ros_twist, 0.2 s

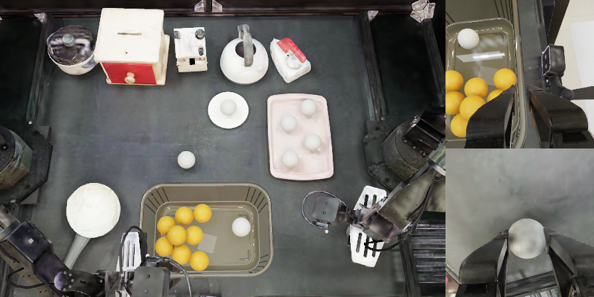R -178 -310 34, 1 -1 -100, 95 -31 1, 32. L -258 64 126, 6 -71 -71, -100 1 -9, 7. Camera -294 -12 867, 35 -2 -93, -3 -100 1

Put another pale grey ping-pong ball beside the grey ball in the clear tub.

right_twist: {linear: {x: -0.012, y: 0.182, z: 0.184}, angular: {x: -0.11, y: 0.06, z: -0.12}}
right_gripper: {position: 0.012}
left_twist: {linear: {x: 0.000, y: 0.000, z: 0.000}, angular: {x: 0.00, y: 0.00, z: 0.00}}
left_gripper: {position: 0.000}
